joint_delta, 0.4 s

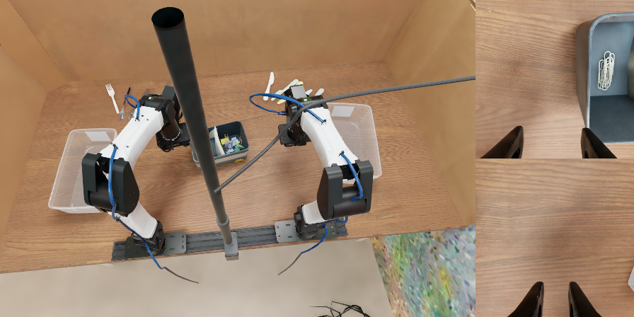R joints 5 79 66 -68 0 5, 268 -232 164, 16 0 -99, 0 -100 0, 19. L joints -19 93 78 -68 -1 -26, 303 151 155, 11 -2 -99, 12 -99 3, 41. Camera -188 -23 965, 46 -2 -89, -9 -100 -2

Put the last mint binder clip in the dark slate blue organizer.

R500500500500500500501 L612405426506508664499
